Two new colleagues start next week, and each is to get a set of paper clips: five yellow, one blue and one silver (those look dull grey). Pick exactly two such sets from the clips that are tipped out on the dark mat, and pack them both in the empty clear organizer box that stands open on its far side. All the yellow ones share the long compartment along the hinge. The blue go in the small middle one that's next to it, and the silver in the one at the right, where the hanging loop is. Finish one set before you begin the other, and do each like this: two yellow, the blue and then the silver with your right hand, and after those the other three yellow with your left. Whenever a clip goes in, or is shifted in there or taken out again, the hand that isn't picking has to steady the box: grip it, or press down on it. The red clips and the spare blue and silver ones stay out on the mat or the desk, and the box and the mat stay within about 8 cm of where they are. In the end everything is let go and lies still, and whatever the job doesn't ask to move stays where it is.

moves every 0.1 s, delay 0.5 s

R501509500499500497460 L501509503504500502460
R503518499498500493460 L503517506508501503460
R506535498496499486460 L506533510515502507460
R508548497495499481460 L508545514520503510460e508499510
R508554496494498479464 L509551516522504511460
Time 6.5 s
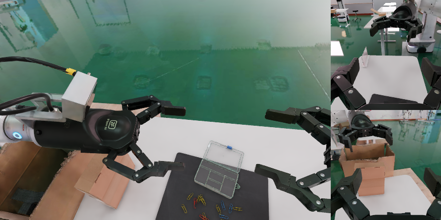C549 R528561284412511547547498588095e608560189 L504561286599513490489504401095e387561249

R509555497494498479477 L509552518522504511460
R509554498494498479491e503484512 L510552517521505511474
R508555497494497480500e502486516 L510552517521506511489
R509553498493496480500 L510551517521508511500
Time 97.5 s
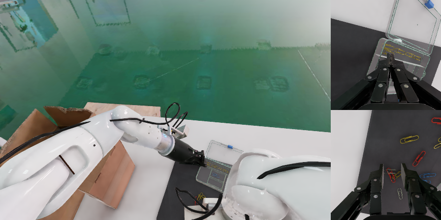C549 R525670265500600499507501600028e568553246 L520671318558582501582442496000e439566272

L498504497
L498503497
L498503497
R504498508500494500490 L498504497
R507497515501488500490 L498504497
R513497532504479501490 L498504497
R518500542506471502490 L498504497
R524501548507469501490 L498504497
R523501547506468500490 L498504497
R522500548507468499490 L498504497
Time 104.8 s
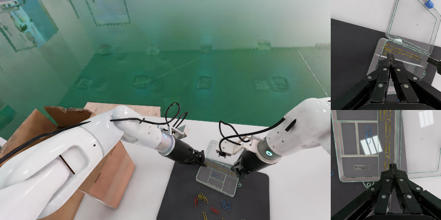C549 R547669311487598517548491587000e570551246 L520671318558582501582442496000e439566272

L498504497
L498504497
R500503499 L498503497
R499506499 L498503497
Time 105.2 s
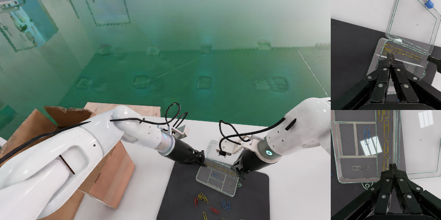C549 R547669311487598517548491587000e569552246 L520671318558582501582442496000e439566272

R499505499 L498504496
R500505500 L498504496
R501506501 L498504497
R500507500 L498504497
R500500500 L498504496
R500500500 L498504496
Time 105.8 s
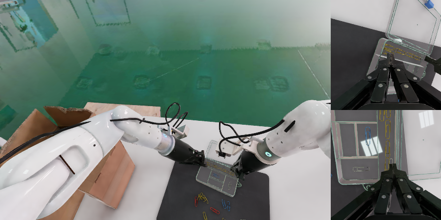C549 R546670310486598517548492587000e569552246 L520671318558582501582442496000e439566272

R501500500 L498504496
L498504496
L498504496
L498504496
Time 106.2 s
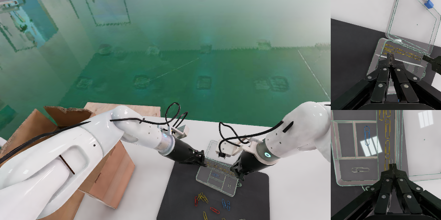C549 R546671311486598517548492587000e568553246 L520671318558582502582442496000e439566272

R501499499 L498504496
R501498499 L498504496
R501499499 L498504496
R503500498 L498504496
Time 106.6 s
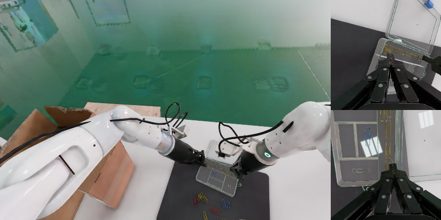C549 R546671311486598517548492587000e568553246 L520671318558582502582442496000e439566272

R502500498 L498504496
R502500499 L498504496
L498504496
L498504496
L498504496
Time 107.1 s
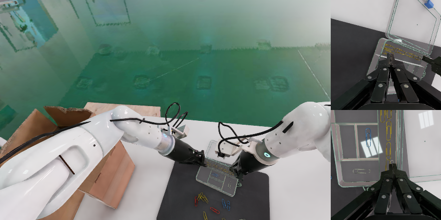C549 R546671311486597517548492587000e568553246 L520671318558582502582442496000e439566272

L498504496
L498504496
L498504496
R500502500 L498504496
R500504500 L498504496
R499505500 L498504496
R498505501 L498504496
R498504501 L498504496
R496503501 L498504496
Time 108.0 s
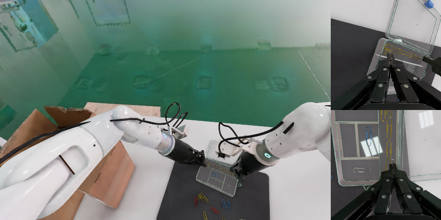C549 R546671310486598517548492587000e569553246 L520671318558582502582442496000e439566272

R496502501 L498504496
R496502501 L498504496
R497502501 L498504496
R497501502 L498504496
